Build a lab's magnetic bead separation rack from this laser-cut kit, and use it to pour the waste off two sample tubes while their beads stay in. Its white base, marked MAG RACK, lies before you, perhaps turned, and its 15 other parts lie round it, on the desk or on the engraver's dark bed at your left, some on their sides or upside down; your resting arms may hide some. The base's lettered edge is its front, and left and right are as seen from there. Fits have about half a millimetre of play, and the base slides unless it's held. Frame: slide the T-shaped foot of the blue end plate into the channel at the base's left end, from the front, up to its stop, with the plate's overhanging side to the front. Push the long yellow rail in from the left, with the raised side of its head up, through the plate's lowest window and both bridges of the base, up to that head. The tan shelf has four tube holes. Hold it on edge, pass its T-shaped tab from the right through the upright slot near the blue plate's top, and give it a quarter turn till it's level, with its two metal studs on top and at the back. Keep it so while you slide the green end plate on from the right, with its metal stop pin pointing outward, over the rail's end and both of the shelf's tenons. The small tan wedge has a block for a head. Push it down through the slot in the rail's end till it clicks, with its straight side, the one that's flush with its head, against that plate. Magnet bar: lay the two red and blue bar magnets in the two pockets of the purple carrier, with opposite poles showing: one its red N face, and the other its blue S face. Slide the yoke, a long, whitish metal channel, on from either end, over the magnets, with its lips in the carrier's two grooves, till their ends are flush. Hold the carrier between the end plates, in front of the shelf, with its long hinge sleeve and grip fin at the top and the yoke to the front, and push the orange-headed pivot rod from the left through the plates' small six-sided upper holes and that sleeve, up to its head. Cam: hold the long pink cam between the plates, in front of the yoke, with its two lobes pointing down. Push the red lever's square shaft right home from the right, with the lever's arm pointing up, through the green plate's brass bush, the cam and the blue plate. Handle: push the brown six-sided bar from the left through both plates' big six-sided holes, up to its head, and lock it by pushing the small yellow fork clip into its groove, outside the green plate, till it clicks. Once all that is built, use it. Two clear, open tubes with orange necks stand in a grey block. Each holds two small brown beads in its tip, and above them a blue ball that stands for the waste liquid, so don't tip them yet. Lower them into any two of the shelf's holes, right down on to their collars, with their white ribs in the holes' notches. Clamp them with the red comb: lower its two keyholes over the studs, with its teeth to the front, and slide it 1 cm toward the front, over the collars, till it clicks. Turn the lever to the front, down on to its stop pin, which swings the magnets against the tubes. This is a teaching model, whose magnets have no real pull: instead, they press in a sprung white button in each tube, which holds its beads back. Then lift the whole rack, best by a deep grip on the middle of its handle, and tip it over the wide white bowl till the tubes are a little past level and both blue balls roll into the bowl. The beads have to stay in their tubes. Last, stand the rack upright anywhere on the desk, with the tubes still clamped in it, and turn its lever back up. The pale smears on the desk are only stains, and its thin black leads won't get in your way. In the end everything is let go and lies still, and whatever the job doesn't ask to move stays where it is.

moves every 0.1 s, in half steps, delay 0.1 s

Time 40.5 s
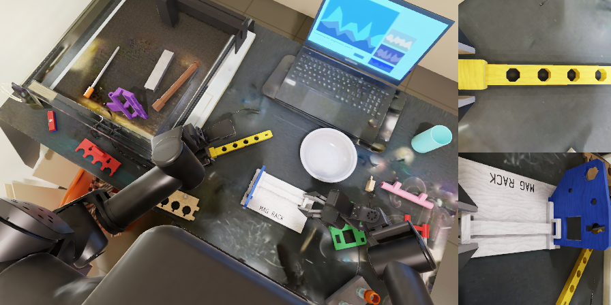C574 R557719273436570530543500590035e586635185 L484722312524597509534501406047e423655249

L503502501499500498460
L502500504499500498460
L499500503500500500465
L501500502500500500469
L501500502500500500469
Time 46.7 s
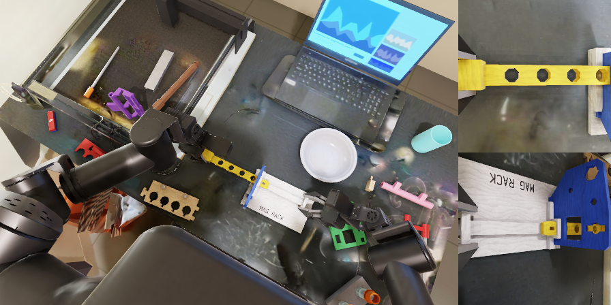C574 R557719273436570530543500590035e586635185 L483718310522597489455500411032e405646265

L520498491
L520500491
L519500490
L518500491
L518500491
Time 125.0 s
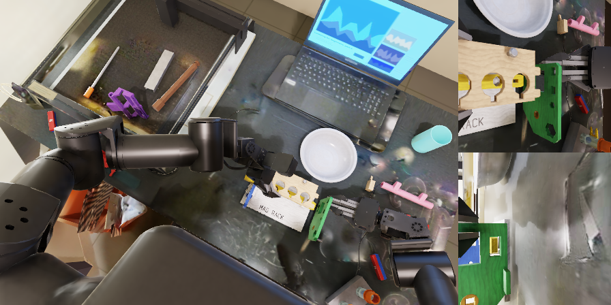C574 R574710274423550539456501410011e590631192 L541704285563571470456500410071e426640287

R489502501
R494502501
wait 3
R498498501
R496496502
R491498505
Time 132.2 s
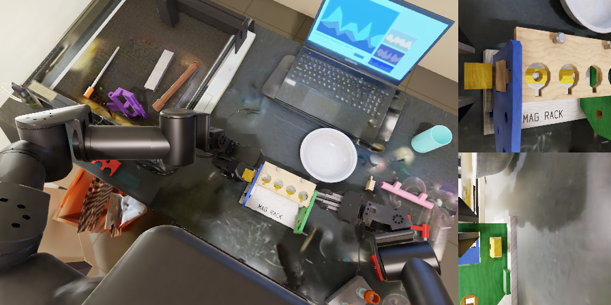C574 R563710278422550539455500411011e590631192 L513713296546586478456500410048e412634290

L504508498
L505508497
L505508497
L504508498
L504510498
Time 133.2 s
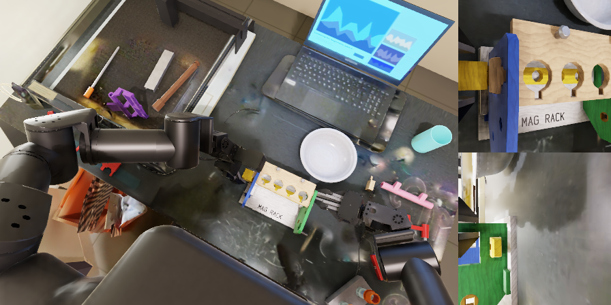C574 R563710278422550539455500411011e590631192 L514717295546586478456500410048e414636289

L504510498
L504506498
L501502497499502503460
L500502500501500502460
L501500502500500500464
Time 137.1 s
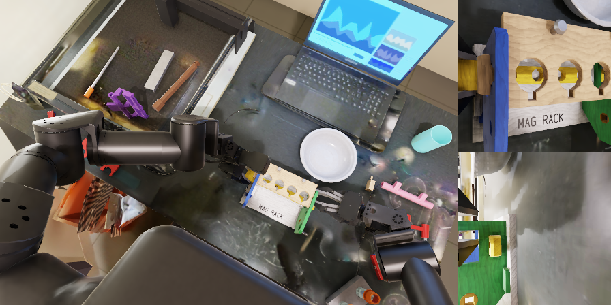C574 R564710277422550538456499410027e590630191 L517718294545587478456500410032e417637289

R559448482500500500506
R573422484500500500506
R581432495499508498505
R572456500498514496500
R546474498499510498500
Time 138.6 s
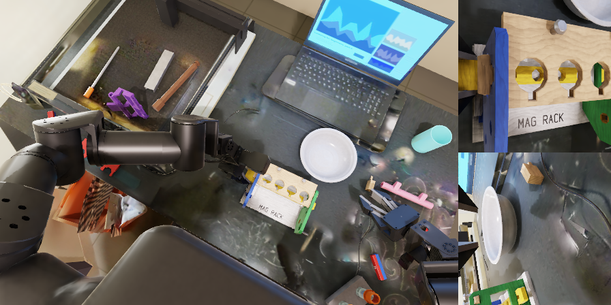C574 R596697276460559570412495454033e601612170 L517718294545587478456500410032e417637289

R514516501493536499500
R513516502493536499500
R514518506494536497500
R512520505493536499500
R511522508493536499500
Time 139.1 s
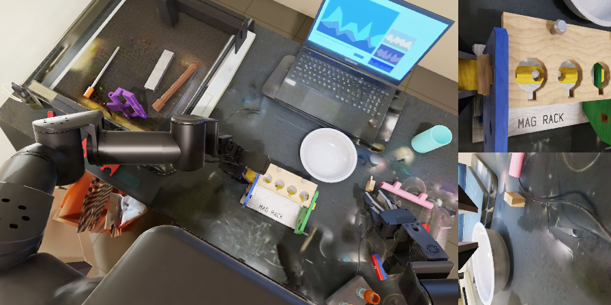C574 R603702277491565576400496492033e600613169 L517718294545587478456500410032e417637289

R512524510495536498500
R510530510495536498500
R509534509493532499500
R504522507496520502500
R506518506498514501500
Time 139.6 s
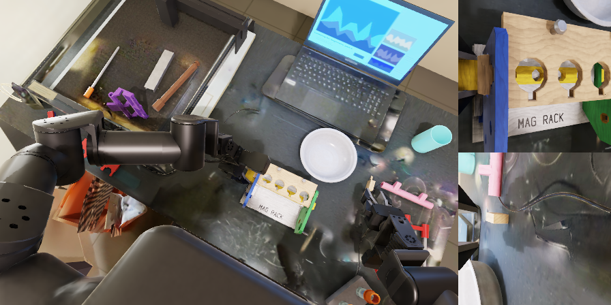C574 R607709279515569571403498523033e598619172 L517718294545587478456500410032e417637289

R509520504497514499500
R503518505498512501500
R502514504498508501500
R504512503498508501500
R504512503499508498500
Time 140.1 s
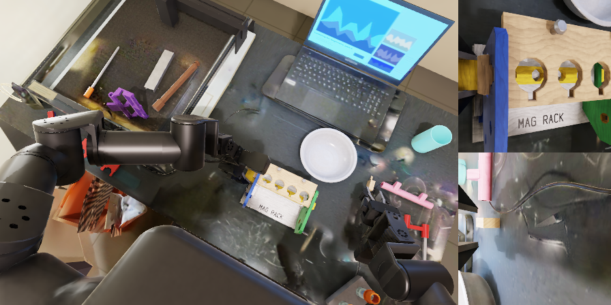C574 R608713281523570568406499533033e596623174 L517718294545587478456500410032e417637289

R502510504499506498500
R501510502498506501500
R504510503498506501500
R504506503
hold
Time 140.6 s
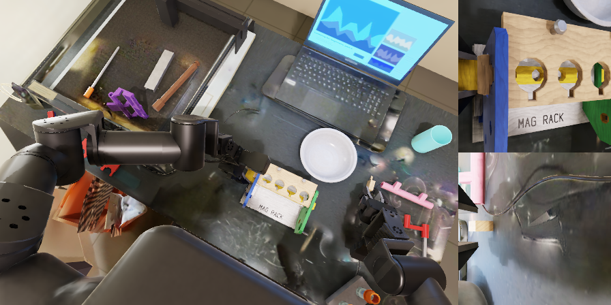C574 R609715281527571565408500538033e594625176 L517718294545587478456500410032e417637289

hold
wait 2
R504502507
R507508512
R506506511
R503508510
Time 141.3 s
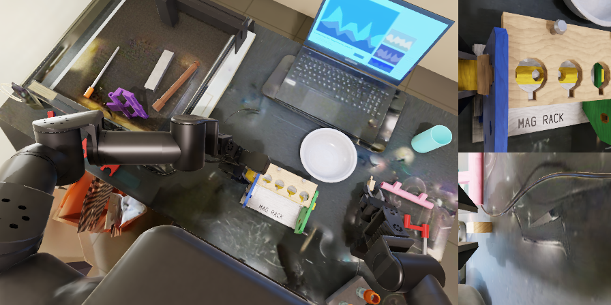C574 R610716282527571565408499539033e594626177 L517718294545587478456500410032e417637289

R503512510
R501512511
R502510508
R502508508
R502508508
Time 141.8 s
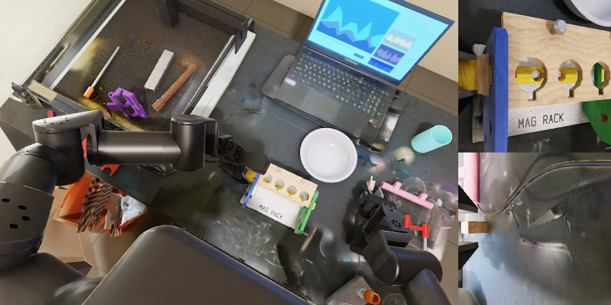C574 R611719285527571565408499539033e593628180 L517718294545587478456500410032e417637289

R501506506
R500506504
R502508504
R500506504499500498467
R499502503499500498467
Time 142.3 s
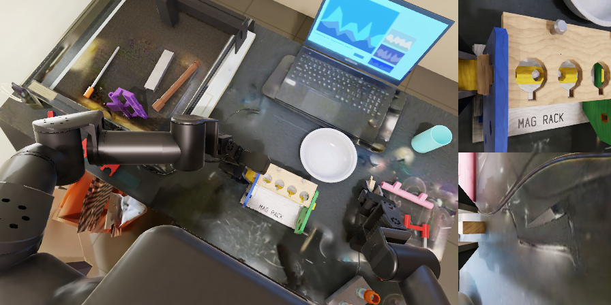C574 R612720286527571565408500539027e592629182 L517718294545587478456500410032e417637289

R498500501500500500480
R499500498500500500487
R499500498500500500487
R499500498500500500487
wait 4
R500472500
R500440500
R504406503502512508490
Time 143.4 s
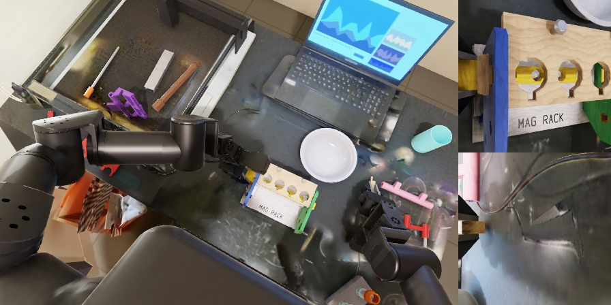C574 R611719286527571565408500539014e592628182 L517718294545587478456500410032e417637289

R505386504504524516490
R504376507505526518490
R503378505505526518490
R503378505506528520490
R503378505506528520490
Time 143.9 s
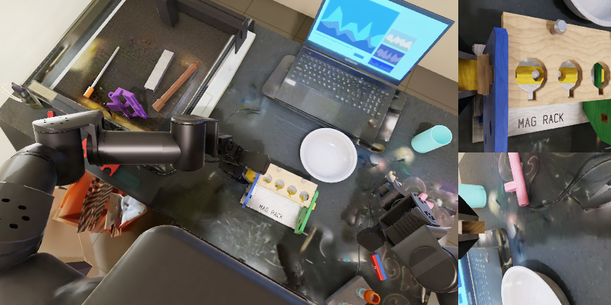C574 R611690285530575559421485559014e599617175 L517718294545587478456500410032e417637289

R504378507505528518490
R504378507505528518490
R505422509505514509490
R506470506
hold
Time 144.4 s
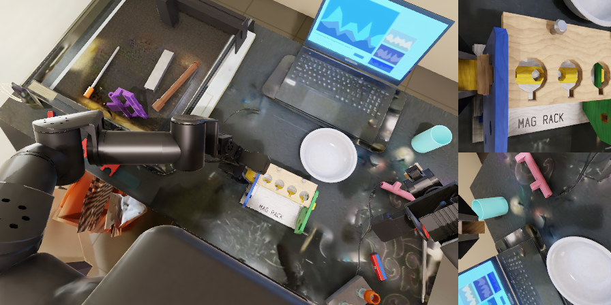C574 R612666286531578555437474573014e602610173 L517718294545587478456500410032e417637289

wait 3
R495506503501504506490e497508504
R485522506500514521490e489530513
R473548505496528539490e475556520
R457572500490540558490e459580526
R436594491485548574490e441594525
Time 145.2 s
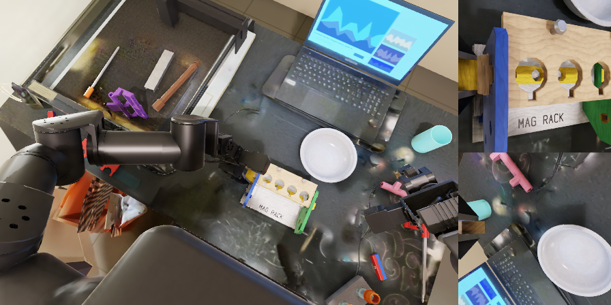C574 R607672286522584549454464581014e598618175 L517718294545587478456500410032e417637289

R415608477480552586490e424602520
R394614459474552595490e408600510
R381608447472548601490e400592503
R377592443474544595490e398578495
R387570445475538586490e405560492
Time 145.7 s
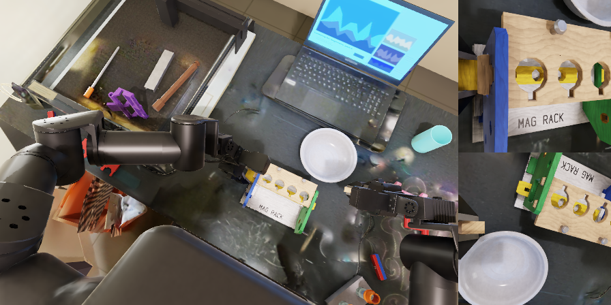C574 R582697278465588532523475594014e579641179 L517718294545587478456500410032e417637289

R408548454482528568490e423542491
R446528470490516541490e452524494
R479512486495506516490e480510497
R496502497
hold
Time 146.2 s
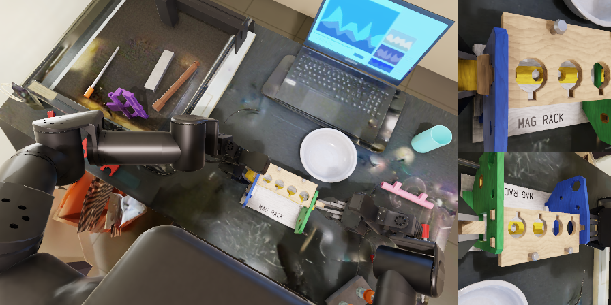C574 R566705270437571531544500590014e565649178 L517718294545587478456500410032e417637289

hold
hold
R495500503
R489502506
R493510504
R496518502
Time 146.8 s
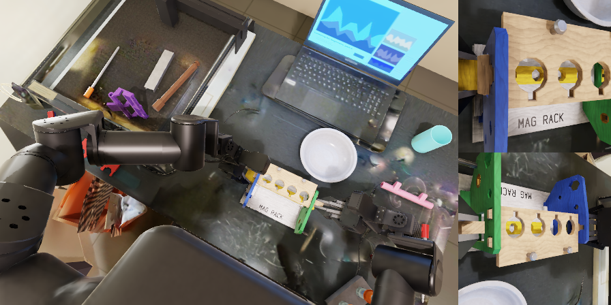C574 R565705271436571531544500590014e564649178 L517718294545587478456500410032e417637289

R500516500
R499516503
R501516502
R500516500e510496502
R500510500e511496499
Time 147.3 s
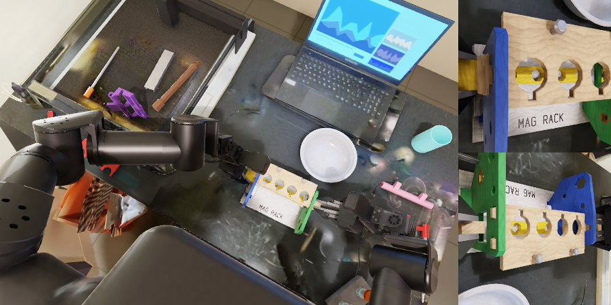C574 R565709271436571531544500590014e564649179 L517718294545587478456500410032e417637289

R502508499
R502510499
R500512500
R500514500
R502512499
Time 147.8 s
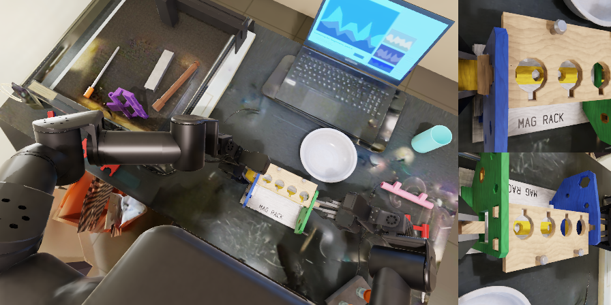C574 R564711271436571531544500590014e566649180 L517718294545587478456500410032e417637289

R502506499
R502504499
R502504499
R502504499
R502504499
R504504498
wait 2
R503504496
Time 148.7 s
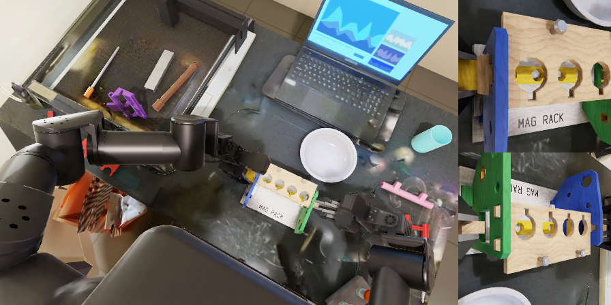C574 R564712271436571531543500590014e566649180 L517718294545587478456500410032e417637289

R503506496
R502508495
R501510493497502499490
R500512491
R502514490
R501516488496502500490
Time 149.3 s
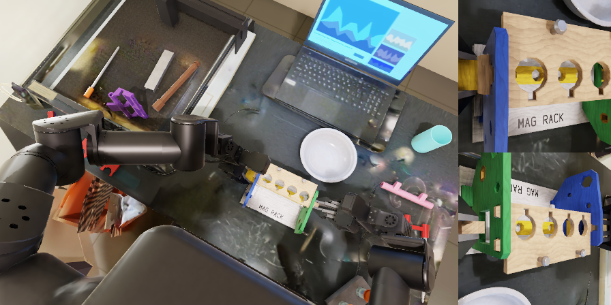C574 R564712271436570531543499590014e566649180 L517718294545587478456500410032e417637289

R500518487494502501490
R499520485493502499490
R499522485493502499490
R500500500500500500490
hold
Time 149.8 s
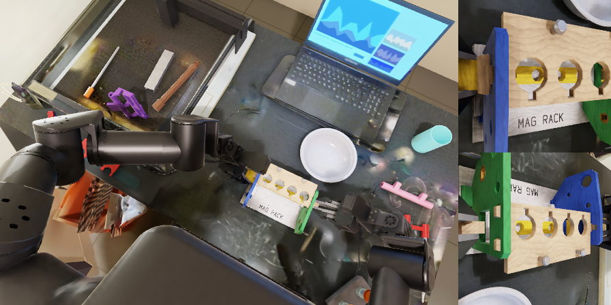C574 R564712271436570531544500590014e566649180 L517718294545587478456500410032e417637289

hold
hold
R499502498500500500517 L500500500501500502517
R499502498500500500517 L500500500501500502517
R499502498498500501514 L500500500500500500514
L499498503500500500505
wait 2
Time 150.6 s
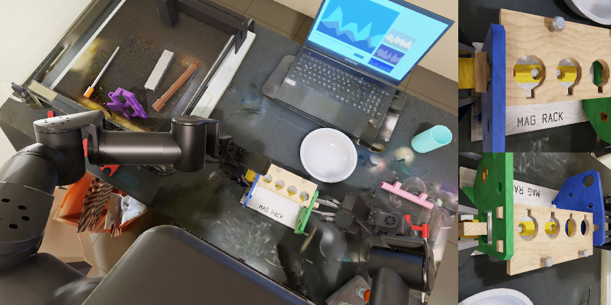C574 R564713270436570531544500590030e566649180 L517718293544587478456499410047e417637289

L500500504
L500500504
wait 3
R518480491 L486472508
R537462480 L474446514
R542470480498504496508 L472450519500498496483
R529484482495506496508 L476470515498496492483
R520490482495506496505 L475482509496496493489
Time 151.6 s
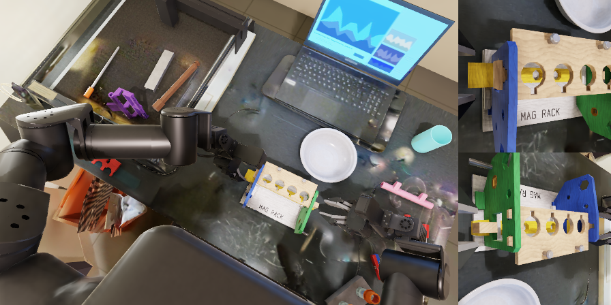C574 R570707268437571531545501589034e568648177 L513710296546586477456500410038e411633290

R521490484494506494500 L477482508494496494500
R520490482494506494500 L478480509495494491500
R521488484495506496500e515488476 L478480509495494491500
R522490482495506496500e517486477 L476484506495496491500
R516492487495504496500 L482488505497496495500
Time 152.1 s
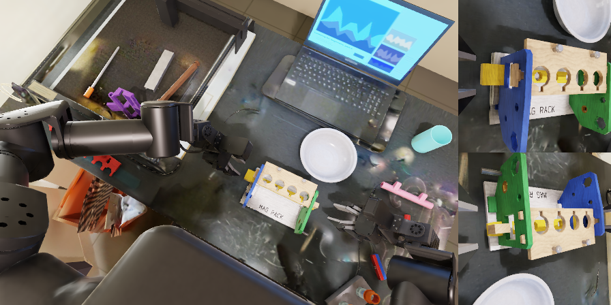C574 R575704264441575531550504586037e569646173 L508705298553581475459499409032e403630289

R513494486495506496500 L479490507497494495500
R517494484494508494500 L479486507495494491500
R520496482493508495500 L472488511494492489500
R520496482493508495500 L472488508494492489500
R522494482494508492500 L471490509495492491500
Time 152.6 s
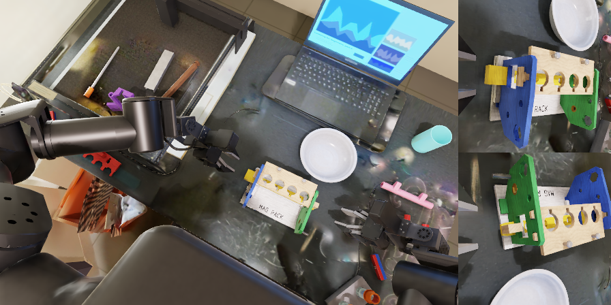C574 R579703261446578531556506583037e571645169 L504701299561575475464498407032e395626287

R518494483494508494500e511488478 L472490508496492493500
R517496484494508494500e512488480 L471490509496492493500
R517498482492508493500 L472490508494492489500
R517500482492510493500 L471492509496490488500
R518498483494510492500 L466494509495488491500
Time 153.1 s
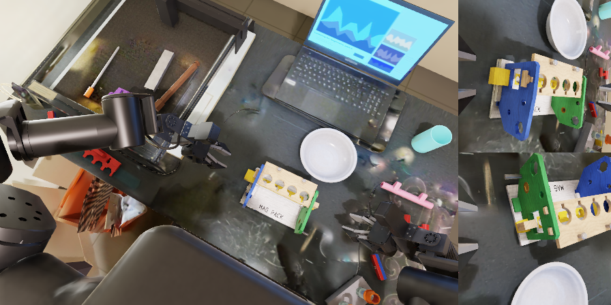C574 R584702257453583530563508577037e572643165 L498697301570568476470498405032e388622285

R517498482494510494500 L467492506495490491500
R511498487495506496500 L477496508497494495500
R514500488494506494500 L476498506497492495500
R517500484492508493500 L477492508497488490500
R517502482492510493500 L468496508495488491500
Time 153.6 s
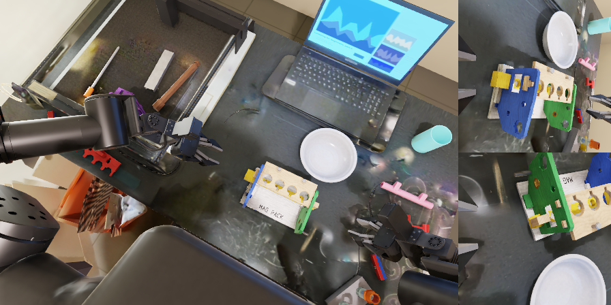C574 R588701254459586529568509572037e572642163 L493695303576561479476497403032e383618282

R517502482492510493500 L467496506495488491500
R516502483494510494500 L470496507496488493500
R515502485494510494500 L470498507496488493500
R516504483492510493500e510490490 L469496510498488492500
R516502483491510491500e511490492 L466498509498486492500
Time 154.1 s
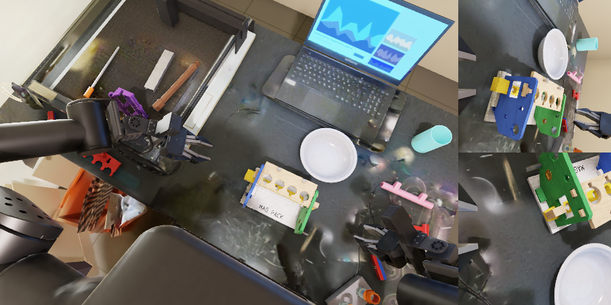C574 R592702250467591526576510564037e572641161 L486692305584553487487496401032e378613280

R517504482491510491500 L468498508497486490500
R511504487493508495500 L472500503496488493500
R512504484493508495500 L472500506497488495500
R514506484492510493500 L471496509498486492500
R514506484491510491500 L468498508498484492500
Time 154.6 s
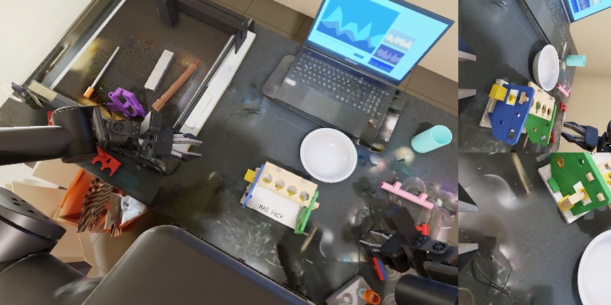C574 R596703246474594522582510557037e573640160 L481690307589546494497494400032e375610278

R514508484492510493500 L467498506498484492500
R510504488494508494500 L475500504497488495500
R511506487494508494500 L475502504498488496500
R512510484492508493500 L472498506499486494500
R516512483491510491500 L467500506499484494500
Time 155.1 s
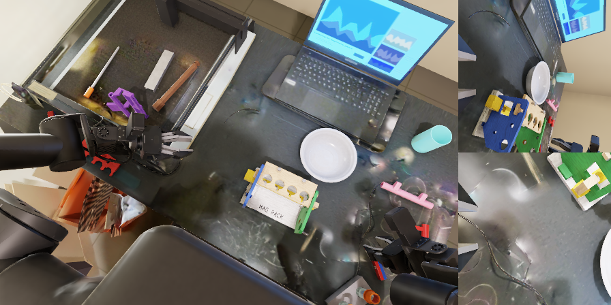C574 R600705242482597517588508547037e573640160 L474688310592538507510493401032e373608276

R516510483491512491500 L466502504499484494500
R512508489493508495500 L476502501497488495500
R510510490493508495500 L474504502498488496500
R516512487492510493500 L472500508502484495500
R515516485492510493500 L469502505499482494500
